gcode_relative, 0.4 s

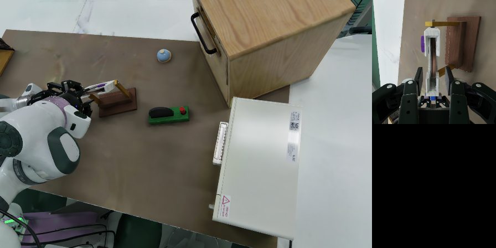R 527 -51 228, 63 24 -74, -69 -26 -67, 36. L 561 80 147, 39 -92 -1, 69 29 66, 15. Camera 296 -560 810, 29 24 -93, 21 -96 -18

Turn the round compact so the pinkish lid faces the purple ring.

T1 G91 G1 X20.6 Y8.1 Z-20.1 A0.4 B-0.6 C-0.3 S36.0
T2 G91 G1 X0.0 Y0.0 Z0.0 A0.1 B0.0 C-0.2 S0.1
